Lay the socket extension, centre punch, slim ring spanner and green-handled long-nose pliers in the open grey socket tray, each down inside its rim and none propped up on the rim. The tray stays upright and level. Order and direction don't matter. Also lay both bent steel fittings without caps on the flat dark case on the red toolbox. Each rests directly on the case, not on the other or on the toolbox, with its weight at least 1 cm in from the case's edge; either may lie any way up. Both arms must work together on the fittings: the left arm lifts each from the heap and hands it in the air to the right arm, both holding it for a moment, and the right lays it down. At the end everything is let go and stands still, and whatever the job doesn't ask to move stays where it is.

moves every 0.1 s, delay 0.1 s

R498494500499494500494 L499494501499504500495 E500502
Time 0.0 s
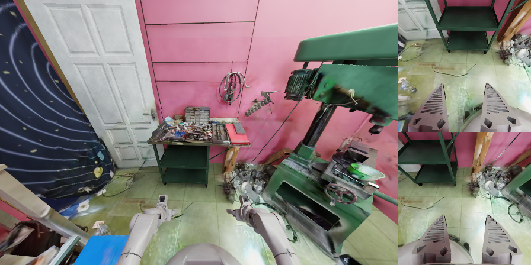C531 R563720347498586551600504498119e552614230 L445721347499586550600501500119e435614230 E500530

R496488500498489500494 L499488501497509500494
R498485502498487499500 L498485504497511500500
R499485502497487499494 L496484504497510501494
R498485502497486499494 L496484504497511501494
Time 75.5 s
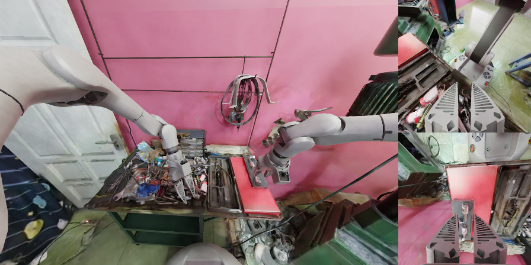C530 R586630351510594532401507511045e634521265 L489640323528588461422497437037e442499312 E500530

L501500499
hold
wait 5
L500506501500500500491
L499512502500500500491
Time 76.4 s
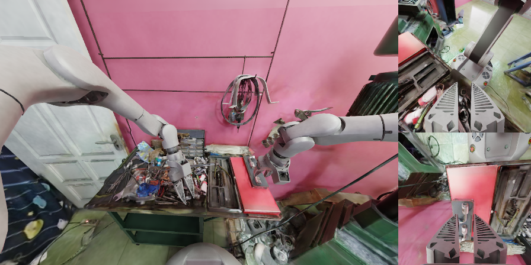C530 R586630351510594532401507511045e634521265 L489640323527588460422496438035e442499312 E500530

L498515503500500500495
L498515503e490515503
L498515503e489516503
L495516503
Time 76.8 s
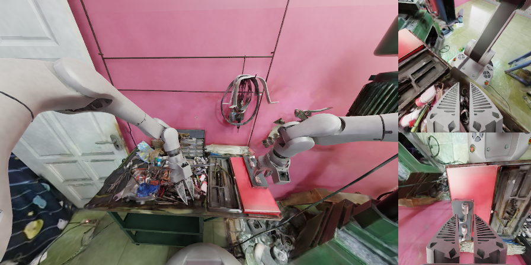C530 R586630351510594532401507511045e634521265 L489645324527588460422496438027e442504313 E500530

L496516502
L497515502
L498515502
L499515501
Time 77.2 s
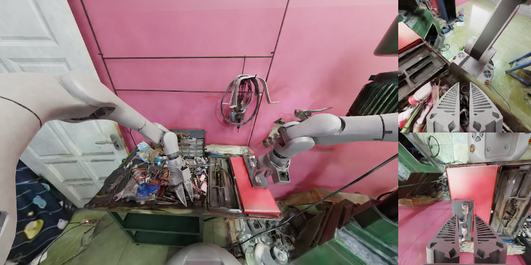C530 R586630351510594532401507511045e634521265 L487651325527588460422496437027e441510315 E500530

L499512500e496511501
L499508500e494508501
L497507501
L497507501
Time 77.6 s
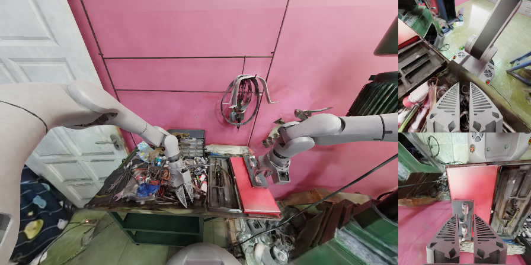C530 R586630351510594532401507511045e634521265 L488655325527587460422496438027e440514315 E500530

L498504501
L498502501
L498501501501500500485
L498501501501500500485
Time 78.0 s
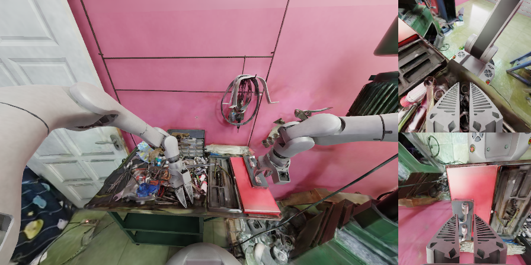C530 R586630351510594532401507511045e634521265 L488656325527587460422496437026e440515316 E500530

L498501501500500500489
L498501501500500500490
L499501500500500500490
hold
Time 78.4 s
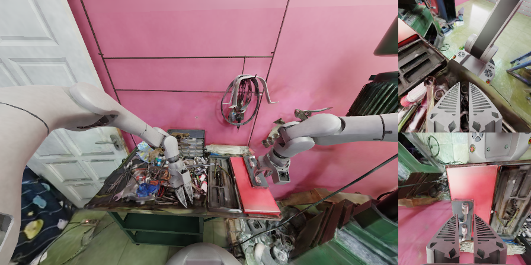C530 R586630351510594532401507511045e634521265 L488656326528587460422496438023e440515315 E500530

hold
L499495500
L500489499
L501484498
L501483498
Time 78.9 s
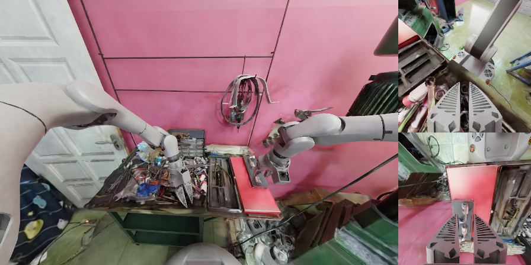C530 R586630351510594532401507511045e634521265 L488654325527588460422496438023e439513315 E500530

L501483498
L501483498
L501483498
L501483498
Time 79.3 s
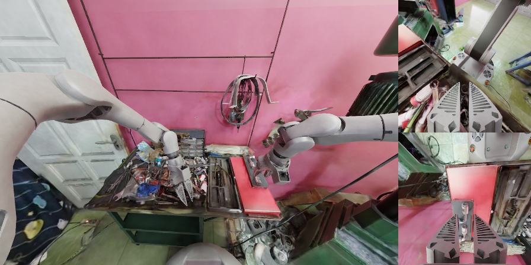C530 R586630351510594532401507511045e634521265 L488648325527588460422496438023e438508314 E500530

L502483498
L502483498
L502483498
L502484498
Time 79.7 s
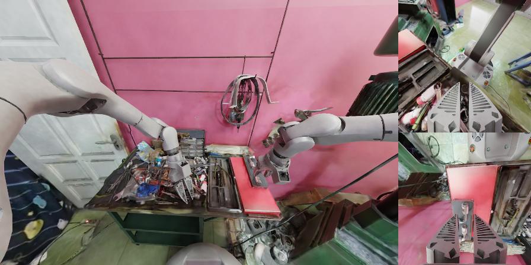C530 R586630351510594532401507511045e634521265 L489643324527588460422496438023e437503312 E500530

L502484498
L502483497
L502483497
L502483498
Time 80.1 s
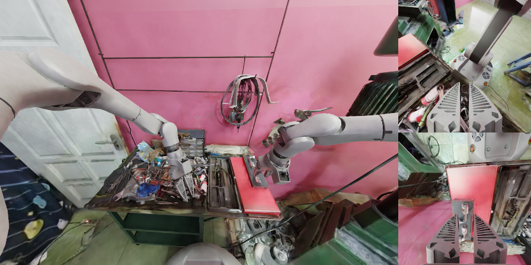C530 R586630351510594532401507511045e634521265 L489637323527588460422496438023e437499310 E500530

L501483498
L502483498
L501489498
L501495499
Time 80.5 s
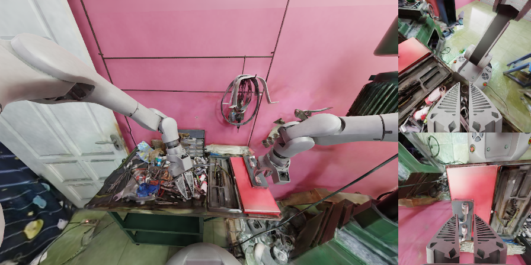C530 R586630351510594532401507511045e634521265 L490631323527588460422496438023e436495309 E500530

L501498499
L500498499
L500498499
L501498499
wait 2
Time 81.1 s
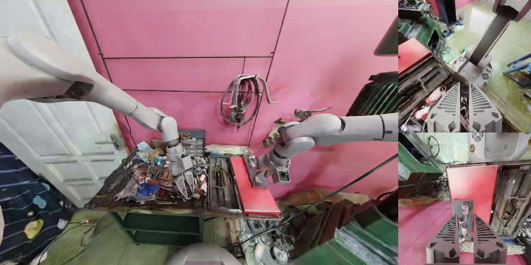C530 R586630351510594532401507511045e634521265 L490631323528588460422496437023e436494308 E500530

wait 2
L504500501500499499490e500499499
L516499505501496497490e502500500
L532497513501491495490e506500501
L546496520501487494490e510501502
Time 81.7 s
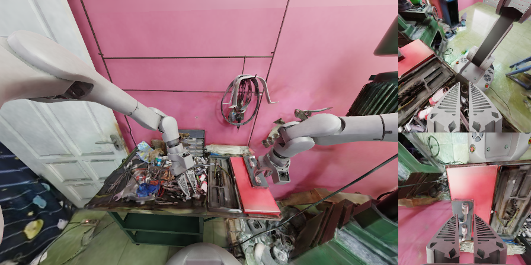C530 R586630351510594532401507511045e634521265 L495630324532587462425499434023e437494308 E500530

L557495528502483493490e513501503
L562494534502479492490e516502504
L564494538501477492490e518503504
L563495541500476493490e520504505
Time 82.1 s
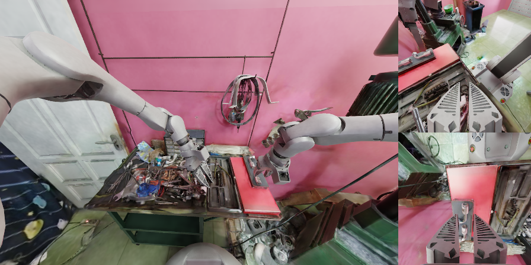C530 R586630351510594532401507511045e634521265 L518627336550583475446508416023e441494309 E500530

L558497544500474494490e521505504
L550501543499473496490e522505503
L541506539498473498490e523505503
L532511534497474500490e523506502
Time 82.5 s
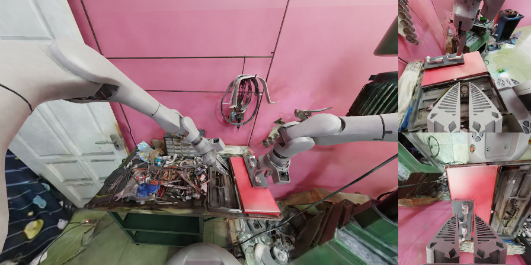C530 R586630351510594532401507511045e634521265 L541625353563577496482510402023e449496311 E500530

L524516526496475502490e522506502
L516520517495477504490e522506501
L508523507494479506490e521506500
L503524500494482507490e519505500
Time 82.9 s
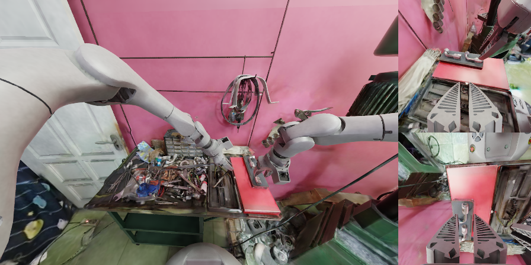C530 R586630351510594532401507511045e634521265 L549630363560579513518503402023e458498311 E500530

L499524493494485507490e517506500
L497521489494487507490e514505499
L497517488495490506490e512504499
L497513489496494505490e509504499
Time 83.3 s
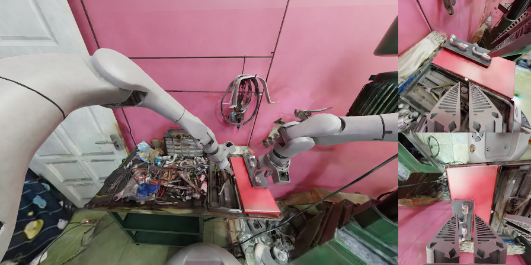C530 R586630351510594532401507511045e634521265 L549638360549586518539497408023e464499311 E500530

L499508493498497503490e506503500
L500504498e503502500
L501501499
hold
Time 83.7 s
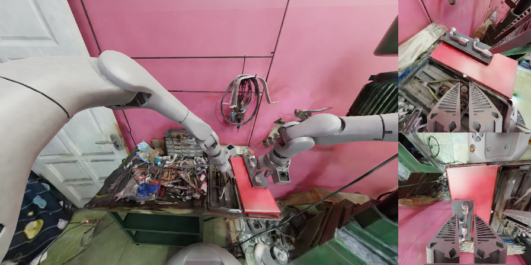C530 R586630351510594532401507511045e634521265 L548641358545588518543496410023e466500311 E500530

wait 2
L502507500
L503512500
L502515502
L500512502
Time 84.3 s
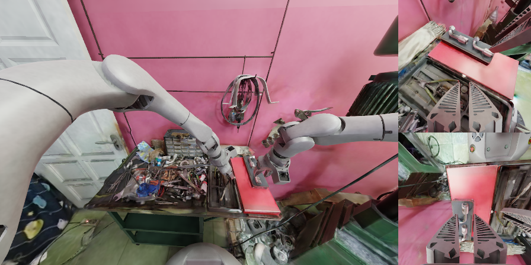C530 R586630351510594532401507511045e634521265 L549644357545588517543496410024e467502312 E500530

L500511502
L500512502
L499513502
L499513502
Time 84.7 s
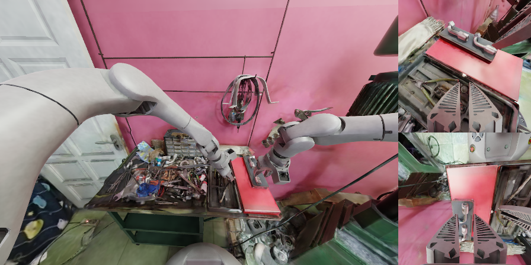C530 R586630351510594532401507511045e634521265 L549648358545588517543496410024e468506312 E500530

L499512502
L500512502
L500507502
L499503502
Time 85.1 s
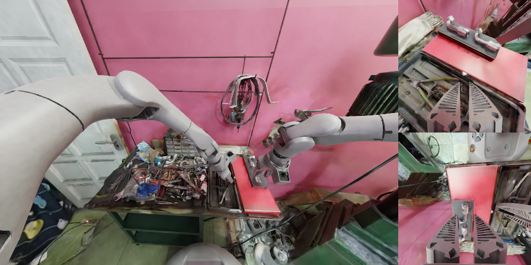C530 R586630351510594532401507511045e634521265 L549652358545588517543496410024e469509313 E500530

L499501502501500499514
L499501502501500499509
L498501501501500500506
hold
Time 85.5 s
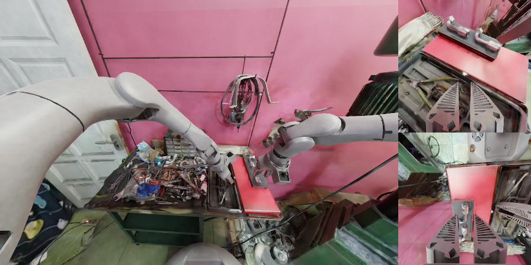C530 R586630351510594532401507511045e634521265 L549653358545587518543496410032e468509313 E500530

hold
hold
L500494500
L500488501
L500483501
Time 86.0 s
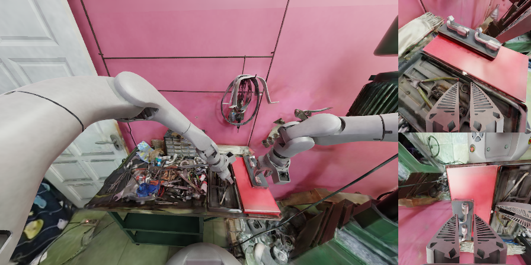C530 R586630351510594532401507511045e634521265 L549652358545587518543497410032e468508313 E500530

L501482500
L501484500
L500486496
L499487491
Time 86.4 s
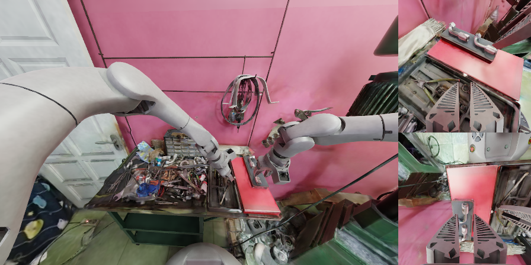C530 R586630351510594532401507511045e634521265 L548647358545587519543497410032e467504312 E500530

L499487490
L500486490
L500486490
L500486490
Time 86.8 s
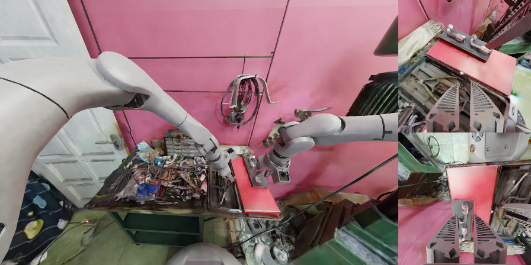C530 R586630351510594532401507511045e634521265 L547643354545588518543497410032e464500311 E500530

L500486491
L500486491
L499486490
L499486490
